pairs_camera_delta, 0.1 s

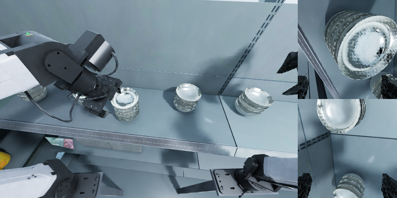R 440 -56 381, 3 34 94, -15 93 -33, 80. L -128 10 421, 17 33 93, 38 -89 25, 79. Camera 527, 2 -64 -77

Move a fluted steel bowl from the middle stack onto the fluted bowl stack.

R: position x=+0 y=+0 z=+0 grip=+1 | L: position x=+0 y=+14 z=+21 rotation rx=-0.9 ry=-2.4 rz=+0.3 grip=+1
